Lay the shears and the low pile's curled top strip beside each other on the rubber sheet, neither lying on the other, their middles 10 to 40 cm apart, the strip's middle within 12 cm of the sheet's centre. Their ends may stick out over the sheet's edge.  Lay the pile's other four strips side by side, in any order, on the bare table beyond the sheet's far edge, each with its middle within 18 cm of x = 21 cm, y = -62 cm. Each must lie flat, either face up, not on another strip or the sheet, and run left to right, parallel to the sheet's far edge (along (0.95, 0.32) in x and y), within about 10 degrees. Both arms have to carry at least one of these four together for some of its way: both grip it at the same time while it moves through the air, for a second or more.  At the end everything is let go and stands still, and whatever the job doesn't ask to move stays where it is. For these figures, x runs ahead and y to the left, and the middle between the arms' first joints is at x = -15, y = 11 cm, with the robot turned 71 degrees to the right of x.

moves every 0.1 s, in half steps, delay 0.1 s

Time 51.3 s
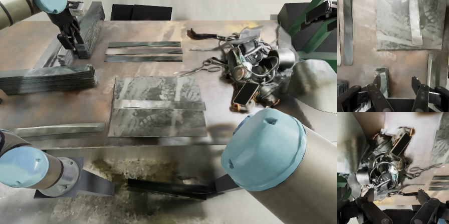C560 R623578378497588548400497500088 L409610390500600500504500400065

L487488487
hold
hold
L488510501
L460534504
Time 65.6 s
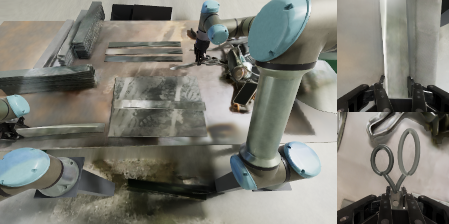C560 R548670435500600499531499405024 L328683327500600500505500400047

R486488503
R498496502
R498496502
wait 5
R488502497500502500490
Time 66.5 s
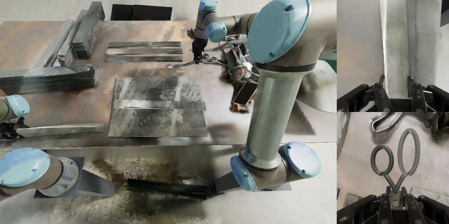C560 R545667435500600500531500405023 L328683327500600500505500400047

R457506490500506500490
R412512478500512500490
R368520462500516500490
R336524445500518500490
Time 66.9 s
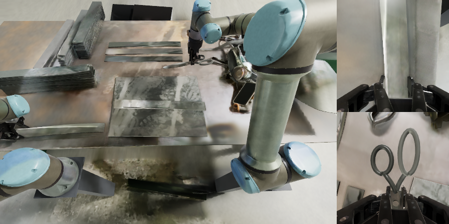C560 R535668432500600500527500404023 L328683327500600500505500400047

R317528429500520500490
R309530413500522500490
R314532403500522500490
R330530397500520500490
